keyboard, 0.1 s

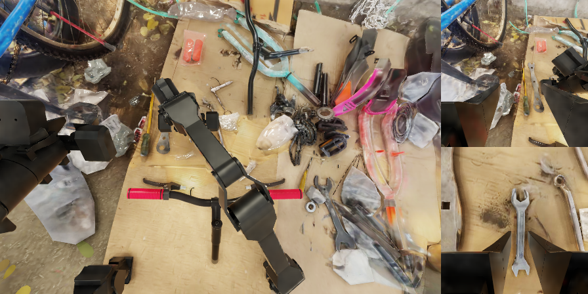R -71 619 236, 4 96 27, 100 -5 1, 23. L -263 352 134, 0 64 77, 100 1 -1, 59. Camera 637, 4 97 24, 100 -4 0

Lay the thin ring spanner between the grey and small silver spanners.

R> r4 s1 L> x1
